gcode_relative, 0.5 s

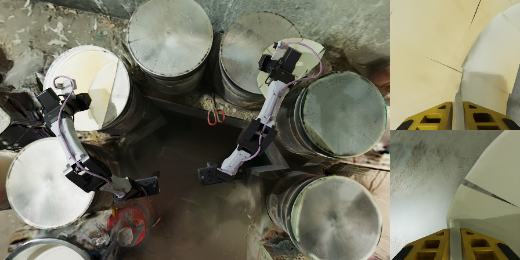R 459 -459 942, 62 5 -78, -36 -87 -34, 9. L 429 320 934, 49 -29 -82, 3 -94 35, 9. Camera 132 -79 2111, 7 -3 -100, -17 -98 2

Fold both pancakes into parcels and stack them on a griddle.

T1 G91 G1 X-0.1 Y-0.5 Z0.1 A-0.1 B0.0 C0.0 S0.0
T2 G91 G1 X-0.1 Y0.0 Z2.1 A0.1 B-0.2 C0.0 S0.0
